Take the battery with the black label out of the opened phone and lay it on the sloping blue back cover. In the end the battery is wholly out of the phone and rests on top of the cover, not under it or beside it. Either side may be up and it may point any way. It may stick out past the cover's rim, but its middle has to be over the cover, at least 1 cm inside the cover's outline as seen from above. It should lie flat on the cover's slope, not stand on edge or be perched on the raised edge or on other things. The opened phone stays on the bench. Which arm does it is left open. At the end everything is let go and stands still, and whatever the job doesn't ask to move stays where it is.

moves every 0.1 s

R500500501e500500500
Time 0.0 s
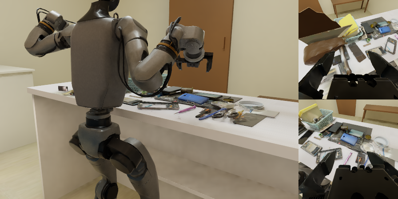C513 R537521455517558580597506475082e498520405 L431504538571559538549498413082e385501493

R499501505501499500500e502501502
R498502511502497501500e504502504
R496503518503494502500e506504506
R493504524504492503500e509504508
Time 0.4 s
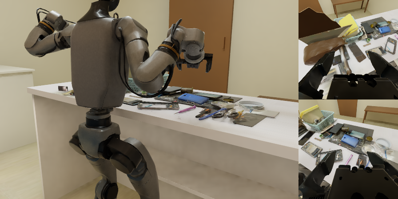C513 R537522459514556582597507478082e500521407 L431504538571559538549498413082e385501493

R491505530504490504500e510505510
R488506535505489504500e512505512
R484507539505488505500e513505514
R480507541505486505500e513506516
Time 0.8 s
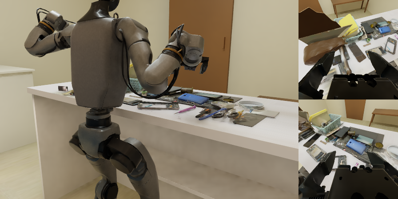C513 R534524472502551586599511491082e504523412 L431504538571559538549498413082e385501493

R475506544504484505500e515505518
R471506545503483505500e516504520
R465506545502482505500e517503521
R461506543501482504500e516502522
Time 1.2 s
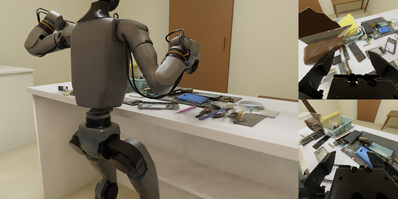C513 R525526487484547587598516510082e510525419 L431504538571559538549498413082e385501493

R456506541500481503500e516501523
R452507537498481502500e516500525
R450509532497480501500e516498525
R448511526495480500500e515496525
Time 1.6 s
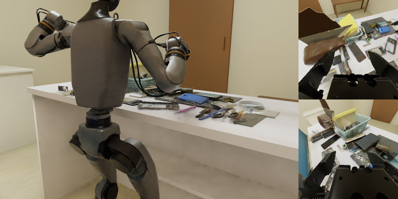C513 R510528500466549580594517530082e516525428 L431504538571559538549498413082e385501493

R448512521495480498500e514495525
R449513515494481496500e513494526
R451517508492482495500e512492525
R454519503491482493500e512491524
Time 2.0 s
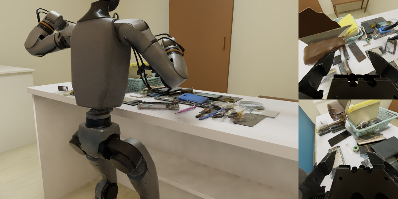C513 R494533506453557567586514548082e520522437 L431504538571559538549498413082e385501493

R459521497491483492500e511490523
R464522493491484491500e509490521
R470523490491486490500e508489519
R476522488492487489500e507489519
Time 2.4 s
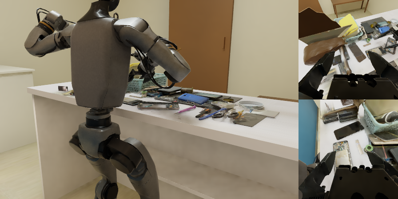C513 R482541504451569552578509562082e524519445 L431504538571559538549498413082e385501493

R481522486492489489500e506489517
R486520485493490489500e505489515
R491518486494491489500e505489514
R495516487494492490500e504490512
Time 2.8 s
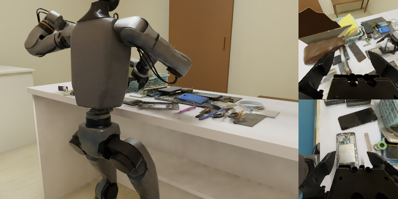C513 R478548500456580541572504570082e525515449 L431504538571559538549498413082e385501493

R497514488495493491500e503491511
R499511490496495493500e502493509
R499507493498496495500e502494506
R499502497499497497500e501496505
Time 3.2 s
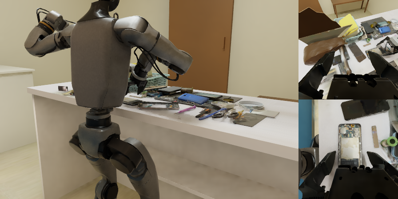C513 R478553496462586534568501573082e526513452 L431504538571559538549498413082e385501493

R498499500e501497504
R498497502
R498497502
R498496502
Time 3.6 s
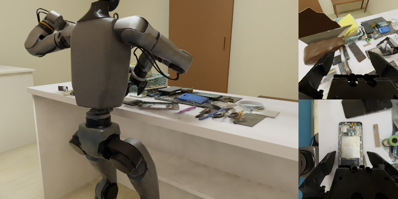C513 R478553496462586533567501574082e526513452 L431504538571559538549498413082e385501493

R498495503
R498496502
R499497502
R499498501
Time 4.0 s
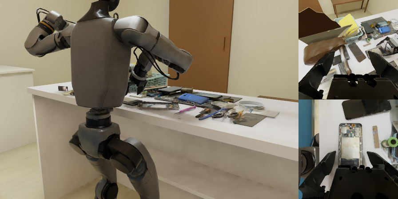C513 R478553496462586534567501574082e526512453 L431504538571559538549498413082e385501493

hold
hold
hold
hold
R500503500500500500486
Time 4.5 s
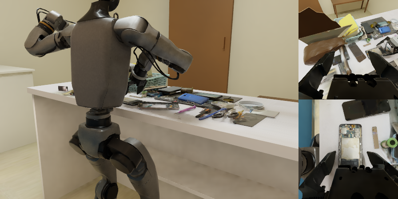C513 R478552496461586534567501574079e526512453 L431504538571559538549498413082e385501493

R500506499500500500486
R500508499500500499493
R501510499
R501510499
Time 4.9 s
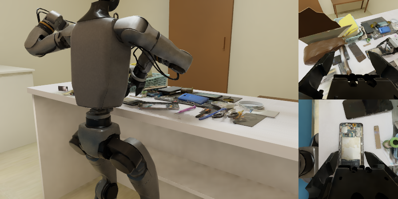C513 R478554496461586534566500575069e526513452 L431504538571559538549498413082e385501493

R501511500
R501510500
R501510500
R501508499
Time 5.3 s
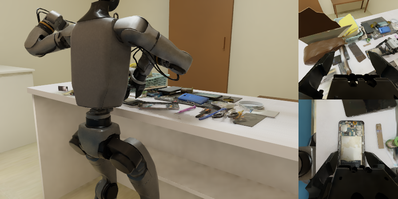C513 R478557496461586534567500575069e526513452 L431504538571559538549498413082e385501493

R501508499
R501506499
R502505499
R502504498499501500477
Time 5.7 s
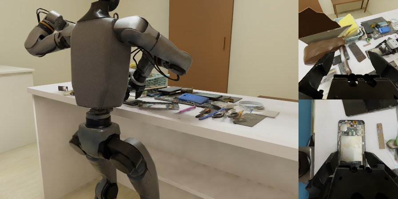C513 R477558496461585535566500575063e526514451 L431504538571559538549498413082e385501493

R502504498499501500477
R501504497499500499488
R501504498499500499491
R502504498499500499491
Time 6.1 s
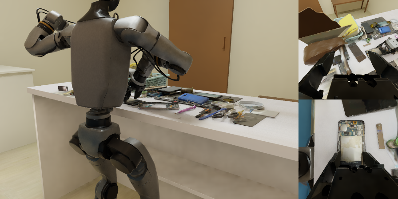C513 R477558497461585535566500575055e526514451 L431504538571559538549498413082e385501493

R501504497499500499491
R502497497
R502491497
R502483496
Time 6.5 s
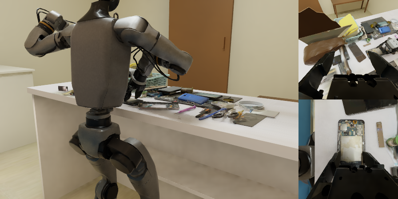C513 R478557496462586534567500574055e526513451 L431504538571559538549498413082e385501493

R500475498
R499472498
R499472497e507482508
R499481498e507484506
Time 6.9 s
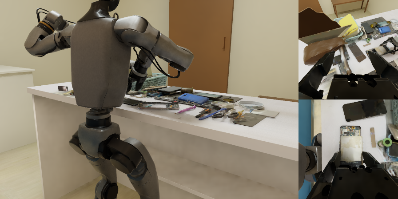C513 R479548495463586535567498574055e527510453 L431504538571559538549498413082e385501493

R498490498
R495497498
R498498500
R498498501
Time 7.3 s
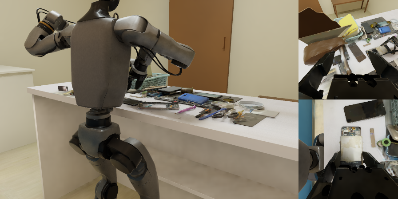C513 R479547494462586534567500575055e528508454 L431504538571559538549498413082e385501493

R498498501
R499498501
R499498501
hold
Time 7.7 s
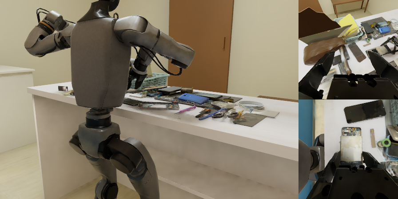C513 R478547494462586534567500575055e528508454 L431504538571559538549498413082e385501493

hold
hold
hold
R506499501
R512499500501501500490
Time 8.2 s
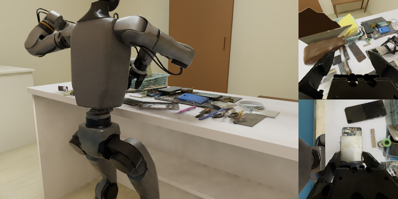C513 R479546494461586533567501575055e529508453 L431504538571559538549498413082e385501493

R517498502502502499490
R517498502502501499490
R516498501502501499490
R516498501502501499490
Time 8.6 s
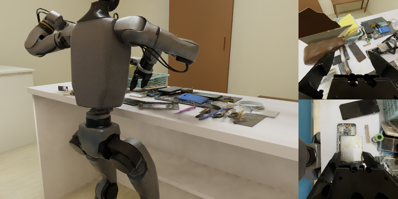C513 R485546494463586535568499573055e531504448 L431504538571559538549498413082e385501493

R515498501502501499490
R516498502503501499490
R517499501
R517499501502501499490
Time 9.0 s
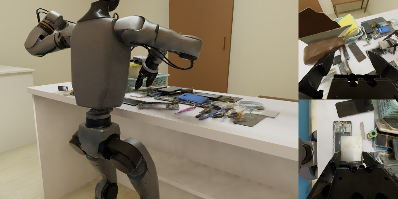C513 R491545494464585538569497573055e532501442 L431504538571559538549498413082e385501493

R517500500502501498490
R518500500
R518500500
R516500501501501499490
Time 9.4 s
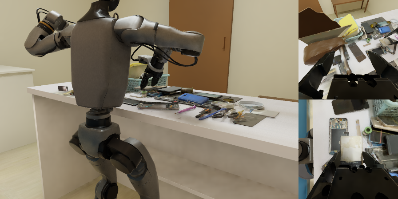C513 R496544495465585540569495572055e533498438 L431504538571559538549498413082e385501493

R517501500502502499490
R518501500
R519501500502501498490
R519500501
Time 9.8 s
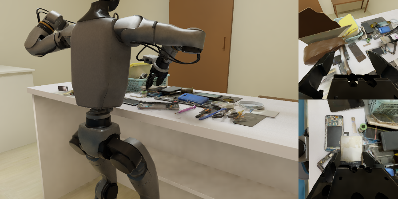C513 R502544495466584542570493571055e533496434 L431504538571559538549498413082e385501493

R520502499501501498490
R520502500501502498490
R520502499501502498490
R518501499
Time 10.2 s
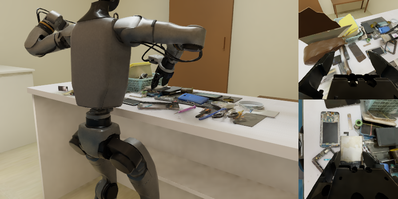C513 R507544495467584543571491570055e532494431 L431504538571559538549498413082e385501493

R518501499501501498490
R519502500501502498490
R521503499501502498490
R521502499501502498490
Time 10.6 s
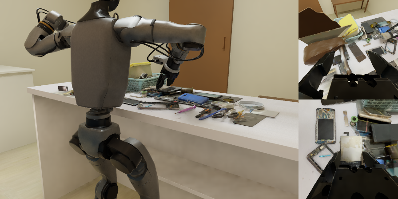C513 R513544495468583545571490569055e532493430 L431504538571559538549498413082e385501493

R521502499501502498490
R521502499501502497490
R522503498501502497490
R520502498
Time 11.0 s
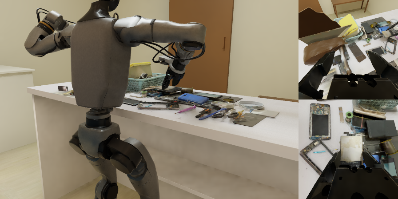C513 R519544495470583547572487568055e532493429 L431504538571559538549498413082e385501493

R520503498501501498490
R520503498
R521504497501502498490
R522503497501502498490
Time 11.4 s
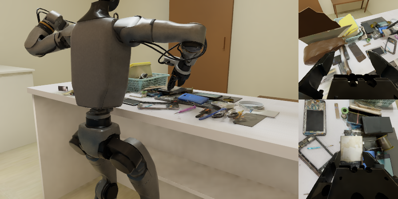C513 R524545495471582549573486567055e531493428 L431504538571559538549498413082e385501493

R521504497501502498490
R522503498501502497490
R519503498501502498490
R518503498
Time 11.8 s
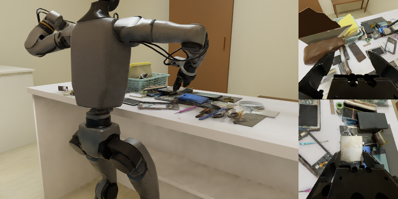C513 R530546495473582551573484566055e531494428 L431504538571559538549498413082e385501493

R514503498
R513502498500501498490
R513502497
R514502498
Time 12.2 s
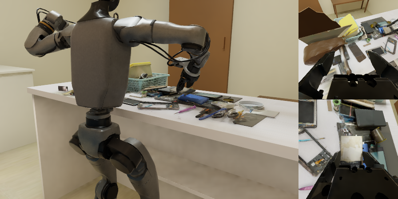C513 R533546495473581552573483566055e531495428 L431504538571559538549498413082e385501493

R513503498500502498490
R512502498
R511501498
R511502497
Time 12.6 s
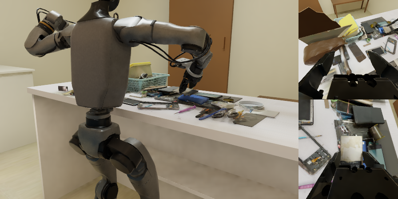C513 R536547495474581552574482565055e531495429 L431504538571559538549498413082e385501493

R510501498
R510501498
R509501498500501498490
R509500498
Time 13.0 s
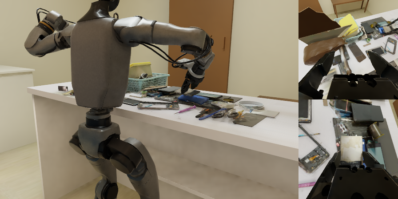C513 R538548495474581552574482565055e532496429 L431504538571559538549498413082e385501493

R509500499
R509501498
R509501498
R508500498501501499490
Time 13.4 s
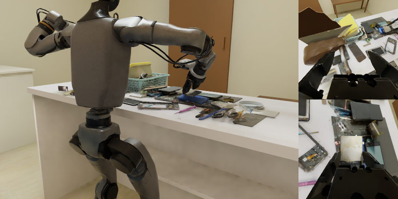C513 R539548495475581553574481565055e532496430 L431504538571559538549498413082e385501493

R509500499
R508500499
R509500498
R509500498500502498490
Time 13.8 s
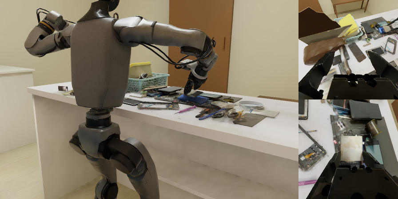C513 R541548494475581553574481564055e532497430 L431504538571559538549498413082e385501493

R508499499
R506499499
R505499499
R505499499
R504499498
R504499499
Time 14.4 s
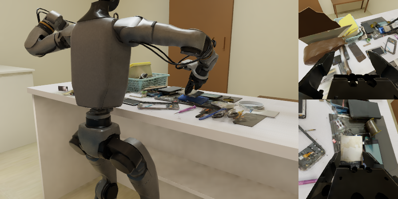C513 R542548494476581554574480564055e532497430 L431504538571559538549498413082e385501493

R504499499
R503499499
R502499499
hold
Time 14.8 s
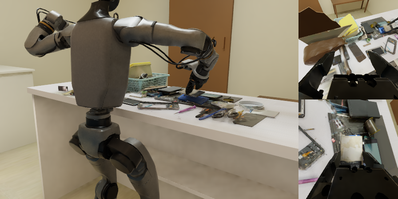C513 R542548494477581554575479563055e532497430 L431504538571559538549498413082e385501493

hold
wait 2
R502502501
R504504503
R506505505
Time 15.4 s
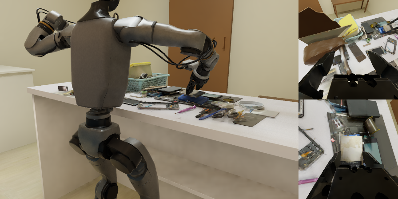C513 R543549495477581554575480563055e532498431 L431504538571559538549498413082e385501493

R506505505500499499490
R505505505
R505505504
R503507503
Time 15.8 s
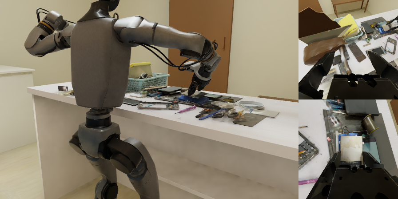C513 R545550496477581554575479563055e532499433 L431504538571559538549498413082e385501493

R501509501
R500508501
R500507500
R499506500
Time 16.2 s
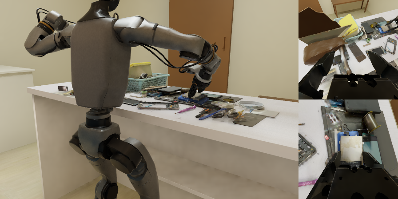C513 R546552497478581554574479563055e532501435 L431504538571559538549498413082e385501493

R499505500
R498505500499499501517
R498504499499499501517
R498503499499499500512
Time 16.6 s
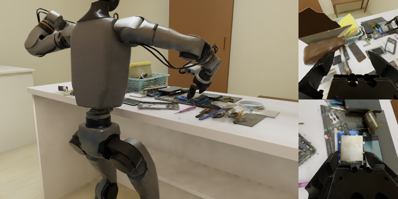C513 R546553497477581554575479563070e532501435 L431504538571559538549498413082e385501493

R498502500
R498502500
hold
hold
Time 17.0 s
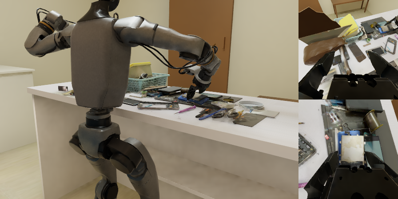C513 R545554497477581553574480564071e532501435 L431504538571559538549498413082e385501493

R500492500
R500484500
R498474498500500501510
R496467498501501502510
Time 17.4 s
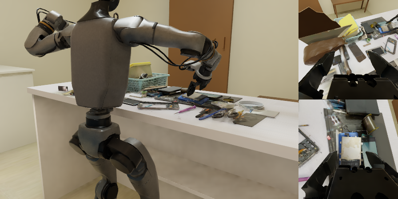C513 R546548496477582552573479565078e532498433 L431504538571559538549498413082e385501493

R494464497501500502505
R493464497
R494476499
R496489501
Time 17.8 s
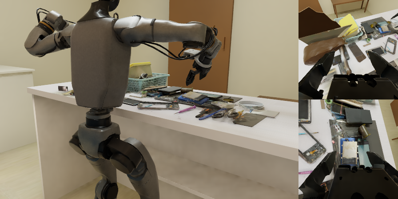C513 R544538494477582552573479565081e532492430 L431504538571559538549498413082e385501493

R498497502
R501497501
R501497501
R501498501
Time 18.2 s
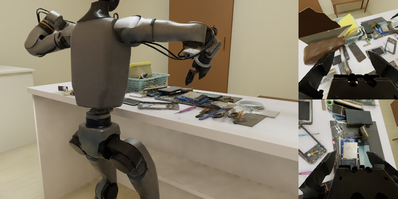C513 R544537495476582552573480565081e532492430 L431504538571559538549498413082e385501493

hold
hold
hold
hold
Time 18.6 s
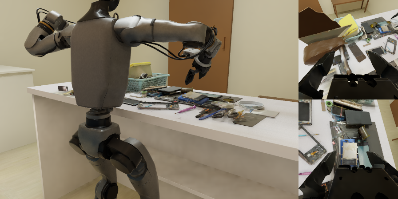C513 R544537495476581553573480565081e532492430 L431504538571559538549498413082e385501493

hold
hold
hold
hold
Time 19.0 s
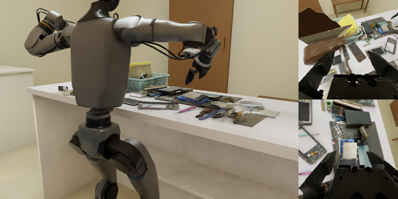C513 R544537495476581553573480565081e532492430 L431504538571559538549498413082e385501493

hold
hold
hold
hold
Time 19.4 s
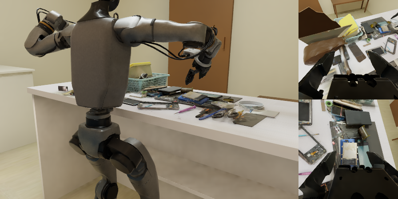C513 R544537495476581553573480565081e532492430 L431504538571559538549498413082e385501493

done
